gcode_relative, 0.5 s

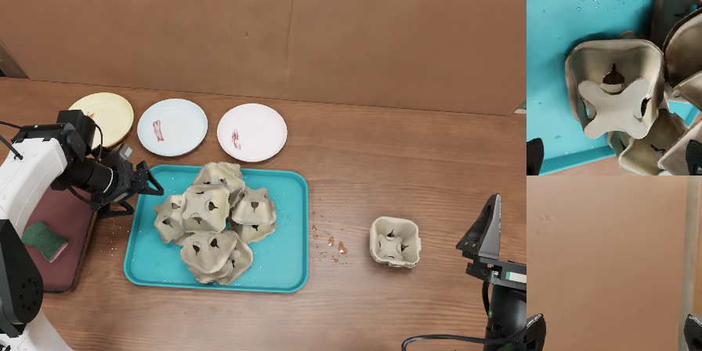R 243 -348 453, 90 -13 41, -16 -98 6, 85. L 359 215 126, 4 -55 -84, 31 -79 53, 86. Camera 51 -42 847, 47 2 -88, 7 -100 2

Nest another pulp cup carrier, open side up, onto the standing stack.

T1 G91 G1 X0.0 Y0.0 Z0.0 A0.0 B0.0 C0.0 S85.6
T2 G91 G1 X0.4 Y0.2 Z-0.1 A0.0 B0.1 C0.2 S86.3
